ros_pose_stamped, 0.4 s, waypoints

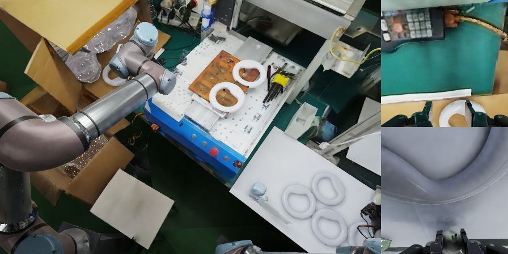R 471 -775 27, 70 -25 -67, 34 94 0, 27. L 760 306 134, 16 34 -93, -90 43 1, 49. Camera 186 -100 994, 39 11 -91, 28 -96 0
right_pose: {position: {x: 0.4705, y: -0.7752, z: 0.0272}, orientation: {x: 0.159, y: 0.899, z: -0.069, w: 0.402}}
right_gripper: {position: 0.0265}
left_pose: {position: {x: 0.7599, y: 0.3056, z: 0.1345}, orientation: {x: -0.525, y: 0.829, z: 0.104, w: 0.160}}
left_gripper: {position: 0.0491}

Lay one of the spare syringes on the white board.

right_pose: {position: {x: 0.4697, y: -0.7740, z: 0.0251}, orientation: {x: 0.159, y: 0.900, z: -0.069, w: 0.399}}
right_gripper: {position: 0.0399}
left_pose: {position: {x: 0.7599, y: 0.3056, z: 0.1344}, orientation: {x: -0.525, y: 0.829, z: 0.105, w: 0.159}}
left_gripper: {position: 0.0489}
